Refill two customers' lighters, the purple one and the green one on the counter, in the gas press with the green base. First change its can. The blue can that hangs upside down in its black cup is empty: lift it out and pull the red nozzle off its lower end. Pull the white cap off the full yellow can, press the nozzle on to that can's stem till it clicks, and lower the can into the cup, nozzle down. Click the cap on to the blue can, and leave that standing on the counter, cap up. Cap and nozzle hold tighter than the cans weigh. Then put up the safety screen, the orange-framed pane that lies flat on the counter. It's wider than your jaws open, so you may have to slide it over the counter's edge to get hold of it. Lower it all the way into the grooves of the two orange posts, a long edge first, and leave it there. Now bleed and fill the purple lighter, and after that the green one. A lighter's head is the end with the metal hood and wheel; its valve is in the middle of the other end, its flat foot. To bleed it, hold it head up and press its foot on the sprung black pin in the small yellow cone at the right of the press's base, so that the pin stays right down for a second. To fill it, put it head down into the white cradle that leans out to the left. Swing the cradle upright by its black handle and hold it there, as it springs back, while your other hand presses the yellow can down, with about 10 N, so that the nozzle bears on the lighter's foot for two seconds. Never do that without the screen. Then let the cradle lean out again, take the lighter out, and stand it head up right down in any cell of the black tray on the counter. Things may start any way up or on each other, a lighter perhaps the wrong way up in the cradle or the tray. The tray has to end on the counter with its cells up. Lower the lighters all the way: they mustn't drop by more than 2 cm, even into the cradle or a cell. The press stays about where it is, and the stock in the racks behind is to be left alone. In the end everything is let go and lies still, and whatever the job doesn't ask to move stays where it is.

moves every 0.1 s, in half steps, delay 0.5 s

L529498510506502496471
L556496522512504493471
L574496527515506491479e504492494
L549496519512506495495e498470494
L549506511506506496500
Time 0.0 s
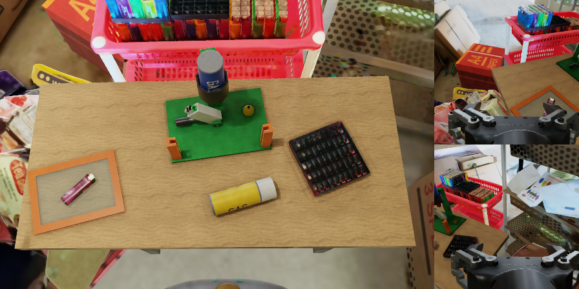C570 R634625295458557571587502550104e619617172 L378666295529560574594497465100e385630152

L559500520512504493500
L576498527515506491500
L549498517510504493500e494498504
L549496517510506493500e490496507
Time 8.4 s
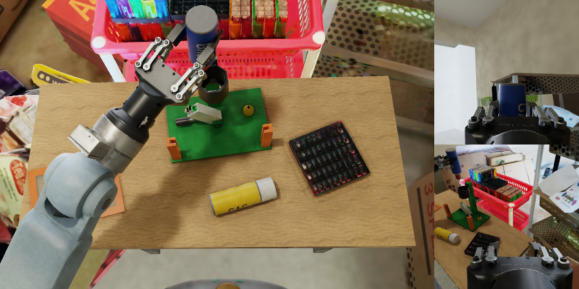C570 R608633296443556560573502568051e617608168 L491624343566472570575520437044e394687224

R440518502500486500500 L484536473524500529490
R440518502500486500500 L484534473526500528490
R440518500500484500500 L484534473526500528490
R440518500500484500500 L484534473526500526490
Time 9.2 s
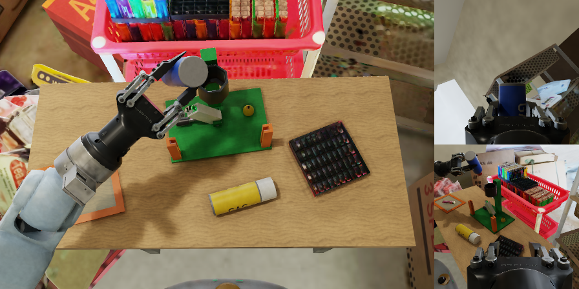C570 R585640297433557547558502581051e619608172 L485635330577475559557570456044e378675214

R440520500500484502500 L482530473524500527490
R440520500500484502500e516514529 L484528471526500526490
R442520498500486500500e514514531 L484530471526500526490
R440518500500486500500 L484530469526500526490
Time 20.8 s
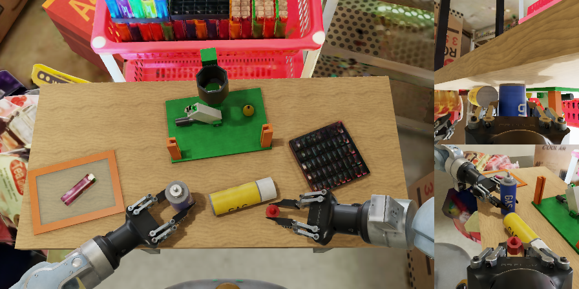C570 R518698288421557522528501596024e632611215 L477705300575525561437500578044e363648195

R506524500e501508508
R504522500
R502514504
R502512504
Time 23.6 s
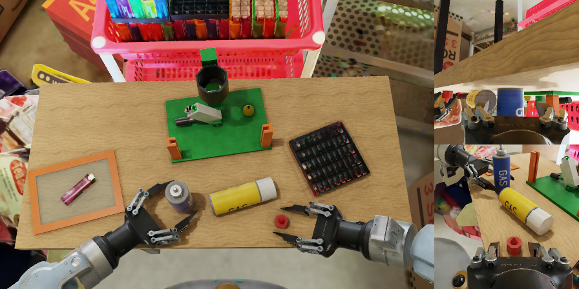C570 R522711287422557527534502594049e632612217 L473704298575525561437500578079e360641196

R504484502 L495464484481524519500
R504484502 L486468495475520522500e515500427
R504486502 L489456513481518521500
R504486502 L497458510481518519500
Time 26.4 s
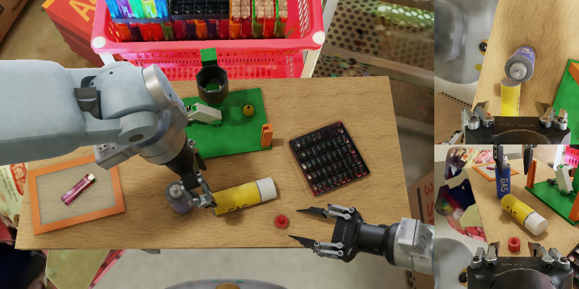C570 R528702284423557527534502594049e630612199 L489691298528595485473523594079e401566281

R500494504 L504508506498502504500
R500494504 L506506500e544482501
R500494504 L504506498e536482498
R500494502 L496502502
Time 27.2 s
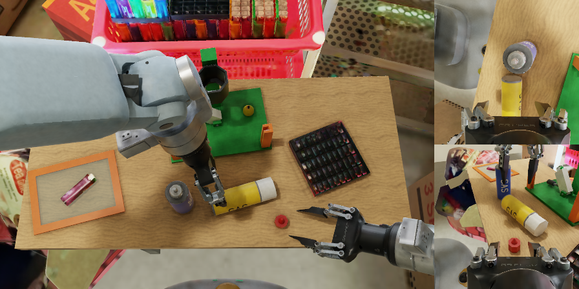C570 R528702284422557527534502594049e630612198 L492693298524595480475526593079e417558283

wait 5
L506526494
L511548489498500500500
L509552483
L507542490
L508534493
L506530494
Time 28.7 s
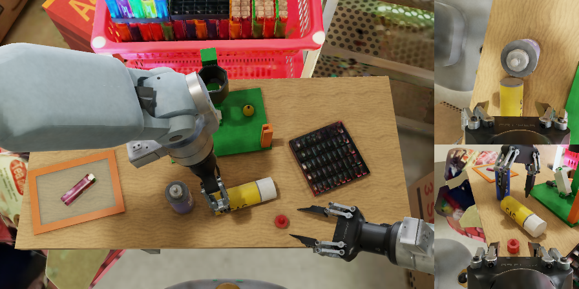C570 R528701285422557527534502594049e630612198 L494703297525595480475526593079e422563288

L502514496
L502514498
L502514498e493520510
L502514498e491522511
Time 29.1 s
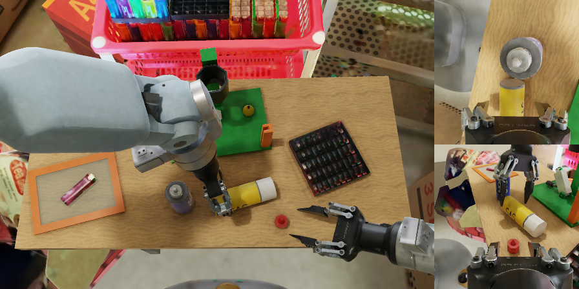C570 R528701285422557527534502594049e630612198 L495706296525595480475526593079e423565290

L504508498
L502504500
hold
hold
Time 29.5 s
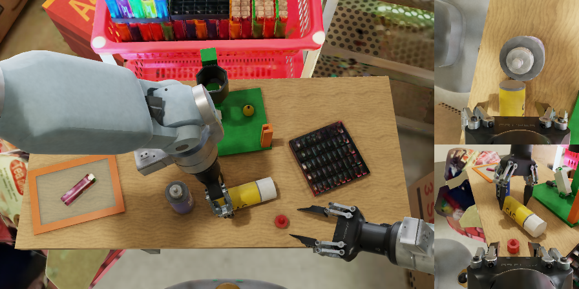C570 R528701285422557527534502594049e630612198 L495709295524595480475526593079e423567291

hold
hold
hold
hold
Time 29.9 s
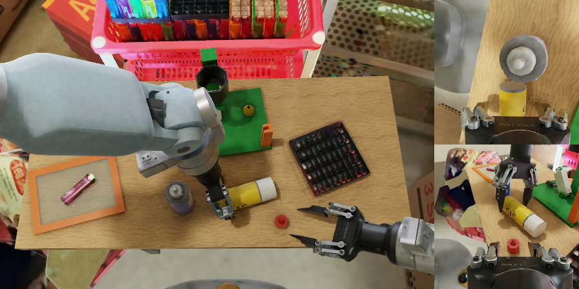C570 R528701285422557527534502594049e630612198 L495710295524595480475527593079e423569292

L500500500500500502460
L500500500500500502460
L502500500500500500460
L502500500500500500460
L500500500500500500460
L500500500500500500460
L500500500500500500460
hold
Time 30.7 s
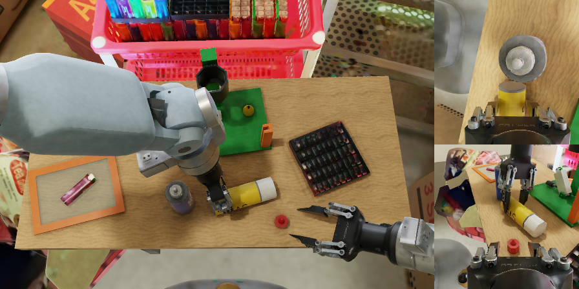C570 R528701285422557527534502594049e630612198 L495710295524595480475526593044e423569292

hold
hold
hold
R477480512500500500519 L500470500500500498490
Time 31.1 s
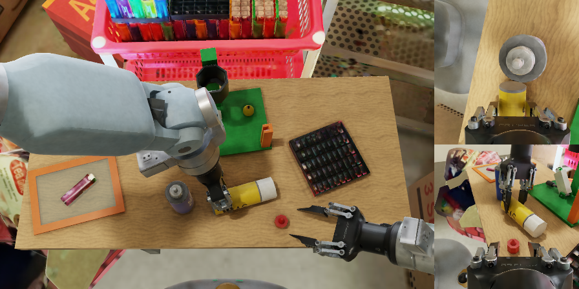C570 R528701285422557527534502594049e630612199 L495710295524595480475526593044e422568291

R456460525498500502519 L500438500502500496490
R450452527500498504513 L496420506507498488490
R461462523 L492420507509498481490
R465466520502498502500 L488424505509496479490
R479478513 L492454501505498488490e469466458
R481478513500498502500 L492454501507498488490e473466454
R473474518 L488440503509498483490
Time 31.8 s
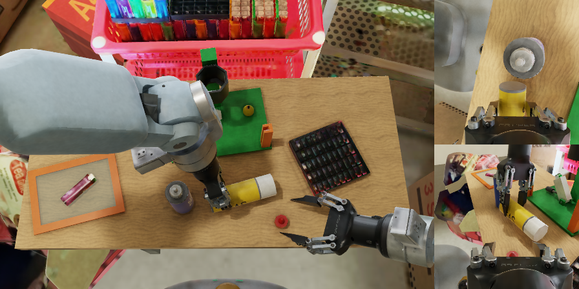C570 R521694289422556526534503594067e631612204 L495699296529594483475525594044e416563286

R466466524 L486424507511496479490
R479478513 L492452503507496486490
R479478513500498502500 L492452503507498486490
R471472518 L488438503509498481490
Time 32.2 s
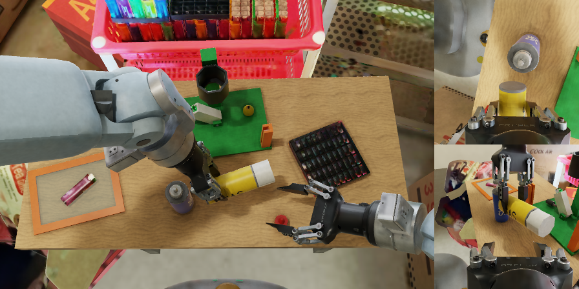C570 R516690291421555525533504594067e631612210 L493689297538592487476523594044e406558277

R468466524502498502500 L489424509511496477490
R481480515 L492452503507498486490
R473474520500500502500 L488444507509496481490
R458460529498500504500 L481422509514494471490
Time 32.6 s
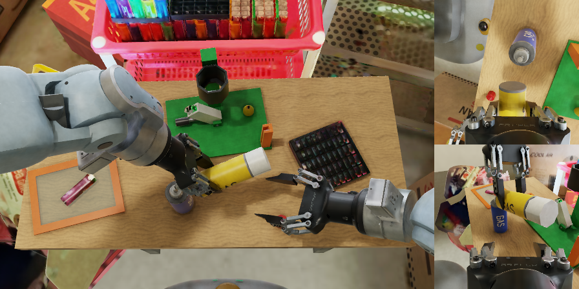C570 R511685294420555524532505595067e632612216 L491678298549587494476520595044e395555266

R448448533 L475418518518492465490
R450450535502498502500 L473430516516494465490
R452450535502498504500 L469450516516494467490
R454454535 L467464520516494467490
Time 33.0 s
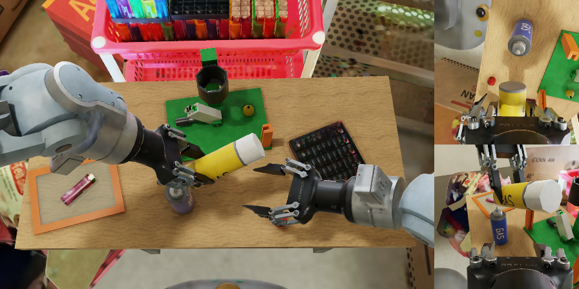C570 R505679298419553523531506595067e631610225 L488666300560580500477517596044e381559253

R472470526 L481480509509496477490
R471468524500498502500 L477494514509496477490
R462462531 L469498520514496473490
R470470528 L473502516507494480490
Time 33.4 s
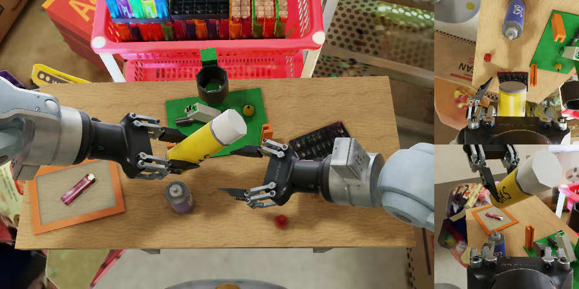C570 R492667304417551522529507595067e629607239 L482652305579560514475510596044e364573237

R472468526502500502500 L473506518509494477490e478596463
R462462531498500504500 L464514524516496471490e479626455
R470468526 L469516520509494477490
R472470528 L467518520507494478490
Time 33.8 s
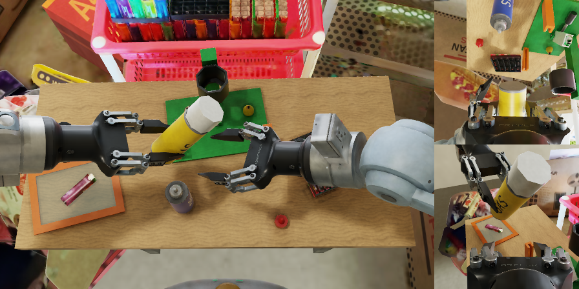C570 R486661308416550520528509595067e626604248 L477651308586546520474507596044e356589228

R462462531500500502500 L464518524514496471490e500574476
R469466524 L467524522509494479490
R476472528 L464524524505494484490
R470468528500502502500 L456522527511496481490e515596479
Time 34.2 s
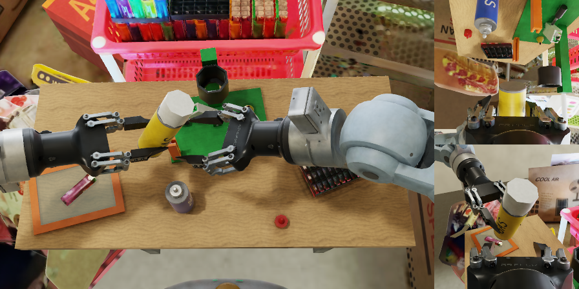C570 R478654313415549519527510596067e621601258 L470654312592529526472504596044e352610220

R466464526500500504500 L450532533509494479490e519604481
R475474524 L458522531505496486490
R483480521 L466516524504498494490
R487482517 L473512520504498496490
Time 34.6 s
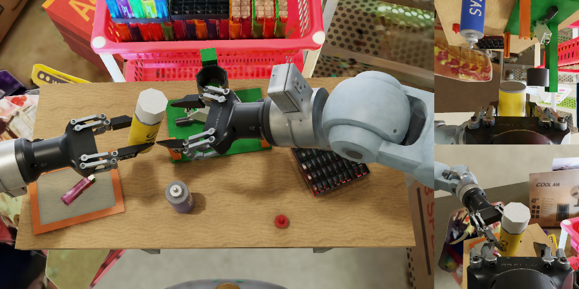C570 R472649316414548519527510596067e617598264 L465658315594515529470501595044e353623216

R489486515502500502500 L479510515504498496490
R491490513 L483506513
R493492510 L487504511502500496490
R495492508 L489502509
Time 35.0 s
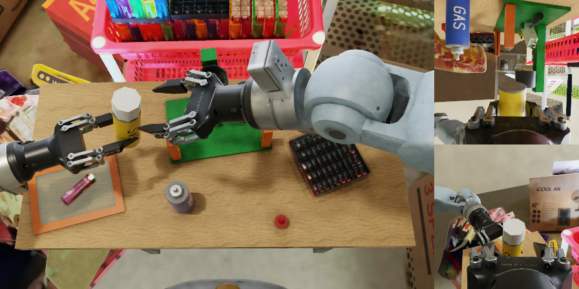C570 R466643320413546518526511596067e613596269 L456665321595504532468501595044e355637214

R497494508 L492502507
R497494510 L492498507
R497494508 L494498504504500498490
R497494508 L492500505
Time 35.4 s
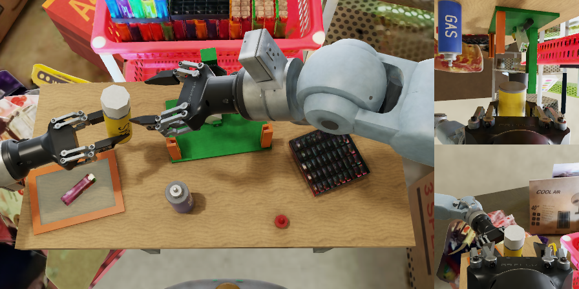C570 R464641321413546518525511596067e611595271 L452667323594502533467501594044e356641214

R497496508 L494500504
R499498508e496488500 L498496504
R502498506e498488498 L502494502
R504502506 L502494500
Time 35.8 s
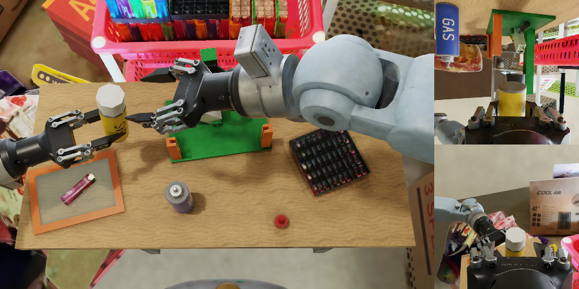C570 R463640322413546518525511596067e610594272 L450668324594501533467500594044e357643215

R502502504 L502494500
R502502504 L502494500
R502502504 L502494500
R502502504 L502494500
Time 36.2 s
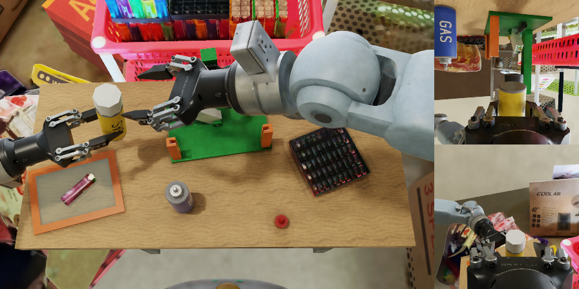C570 R462639322413546518525510596067e610593272 L450668325594501533467500594044e357644215

R502502504 L502496500
R502500504 L502496500
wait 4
R480522507500490504500
R467538512502482506500
R469550514500484504500
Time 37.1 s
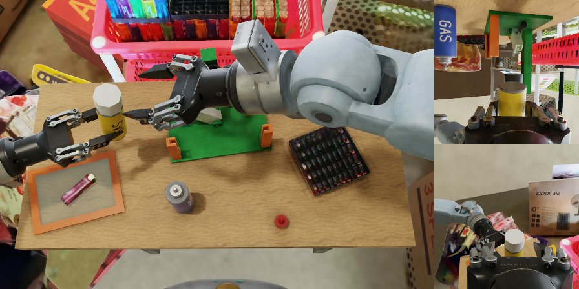C570 R462639323413546518526510596067e609593273 L450668325594500533467500594044e357644215

R471532512498492502500
R470522506
R472514502
R484508501
R488506501
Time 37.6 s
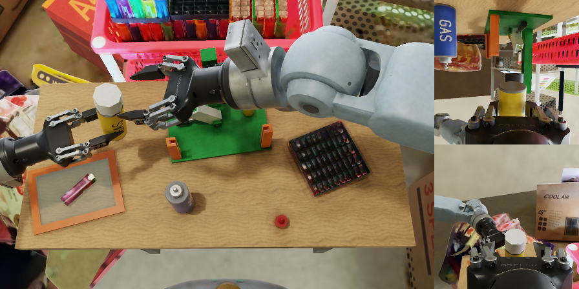C570 R457645325410542510516510598067e605595278 L450668325594500533467499594044e357644215

R486506501
R484508499
R486506499
R488506499
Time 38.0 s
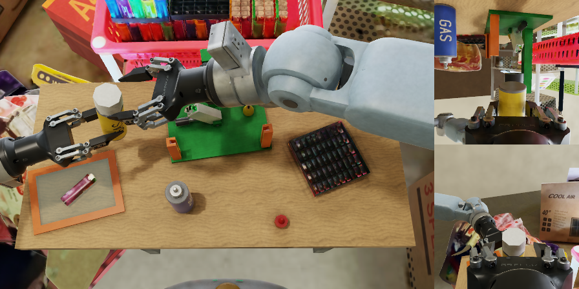C570 R452647326410543509515510598067e601596282 L450668325594500533467499594044e357644215

R488506499
R486506501
R490504501
R496500498
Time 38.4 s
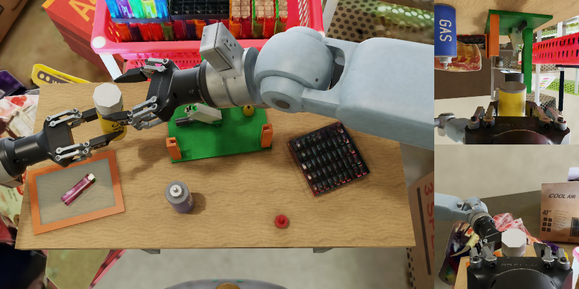C570 R450649326410543509515510598067e599597284 L450668325594500533467499594044e357644215

hold
hold
hold
R498500498500500500460
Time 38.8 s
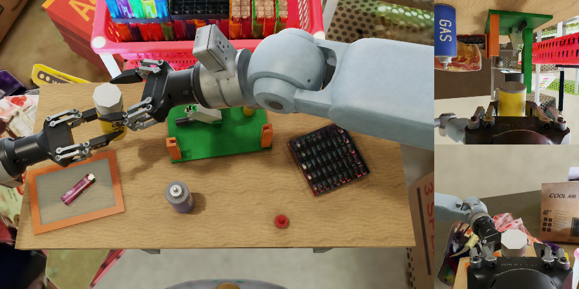C570 R448650326410543509515510598067e598597285 L450668325594500533467499594044e357644215

R498500498500500500460
R498500498500500500460
R500500498500500500460
R500500498500500500460
R500500498500500500460
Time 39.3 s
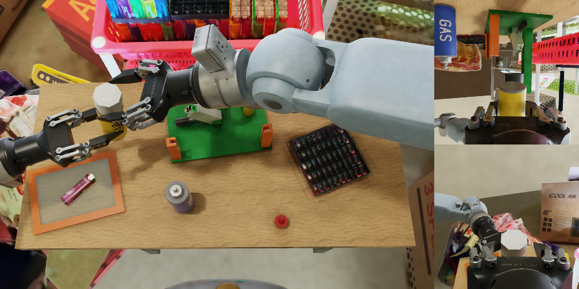C570 R448650326410543510515510598057e598597285 L450668325594500533467499594044e357644215

hold
hold
hold
hold
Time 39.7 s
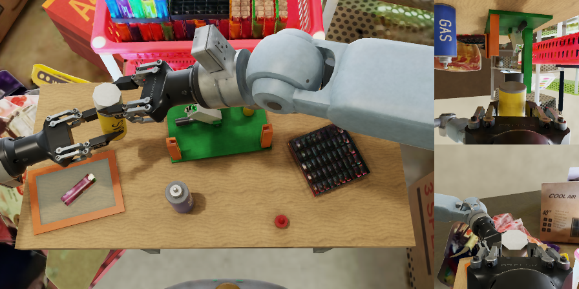C570 R448649326410543510515510598041e598597285 L450668325594500533467499594044e357644215

R502486500
R504470502
R508444503
R510424507 L496506502
R506450506 L498506500
R502482504
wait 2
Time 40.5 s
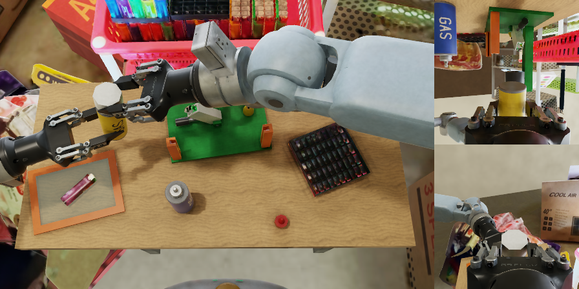C570 R450643326410543509516511598041e599595284 L450667325595500533467499595044e357644215

R517504477502498496490
R535506454504498494490
R540508441504496494490
R533530446503496492490
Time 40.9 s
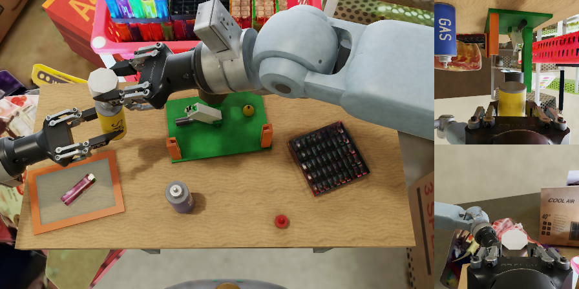C570 R451639326410543510515510598041e602593281 L450667325594500533467499594044e357644215

R525550454503496492490
R525560458501496492490
R516540473
R514540473500498496490
R520550469502498496490
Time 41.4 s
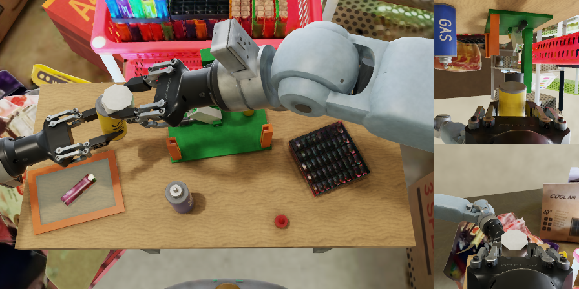C570 R458642316412547509514507599041e606593276 L450668325594500533467499594044e357644215

R525564460502498494490
R516540473
R514538471500498496490
R520550469502498494490
